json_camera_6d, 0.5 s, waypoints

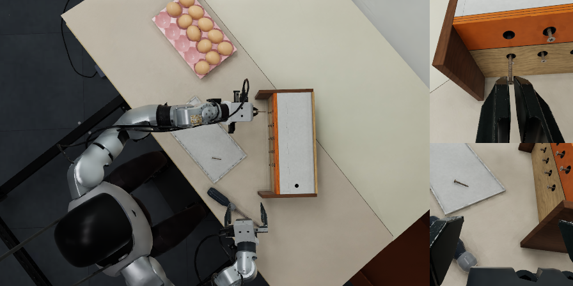R 85 178 1103, 2 -85 53, 99 -8 -15, 82. L 112 -88 1127, 84 -7 54, 2 100 9, 5. Camera 1221, 0 -4 -100
{"right": {"position": [0.085, 0.178, 1.103], "rotation": [-0.169, -0.521, -0.837, 0.985, -0.075, -0.152], "gripper": 0.082}, "left": {"position": [0.112, -0.088, 1.127], "rotation": [0.548, 0.066, -0.834, 0.022, 0.995, 0.093], "gripper": 0.005}}

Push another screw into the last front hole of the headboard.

{"right": {"position": [0.085, 0.178, 1.103], "rotation": [-0.169, -0.521, -0.837, 0.985, -0.075, -0.152], "gripper": 0.082}, "left": {"position": [0.116, -0.088, 1.120], "rotation": [0.533, 0.068, -0.843, 0.025, 0.995, 0.096], "gripper": 0.000}}
